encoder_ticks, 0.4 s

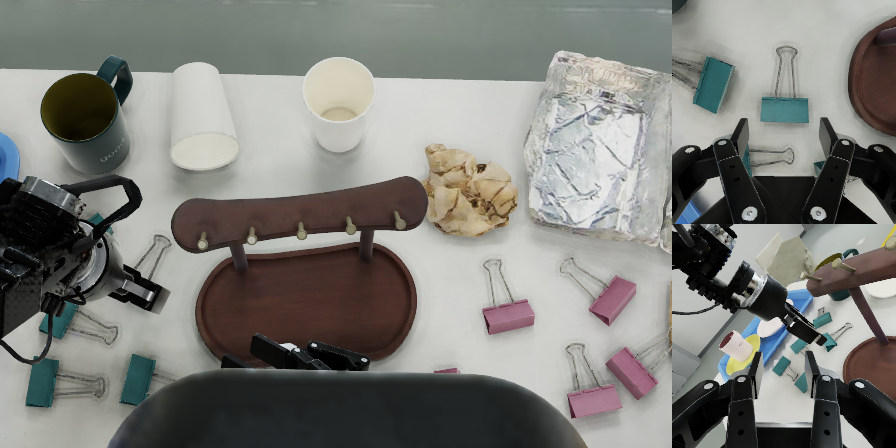R joints 10 -7 29 79 58 5 -8, 278 72 183, 49 83 -25, 58 -53 -63, 41. L joints -55 15 2 -48 -94 42 -5, 390 221 45, 17 -10 -98, -42 -91 2, 67. Camera 48 -13 1149, 35 1 -94, 2 -100 0
2164,1974,2376,2949,2703,2108,1953,41,1417,2222,2073,1502,978,2523,1990,67

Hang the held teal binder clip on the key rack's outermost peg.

2164,1974,2376,2949,2703,2108,1953,40,1377,2184,2188,1547,912,2495,2015,68
